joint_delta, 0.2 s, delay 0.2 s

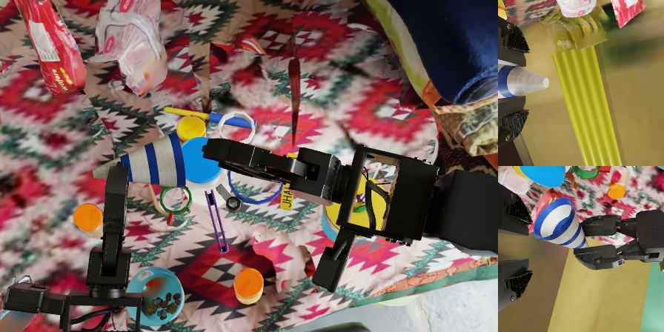R joints -37 -71 67 -139 47 8 5, 387 -3 309, 52 83 -21, -8 29 95, 29. L joints 9 47 -50 -122 101 -46 -21, 414 136 258, 93 -29 24, -30 -17 94, 37. Camera 158 6 865, 34 -8 -94, -23 -97 0

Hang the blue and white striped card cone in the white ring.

R500500500500500500500499 L506472521518548541437463
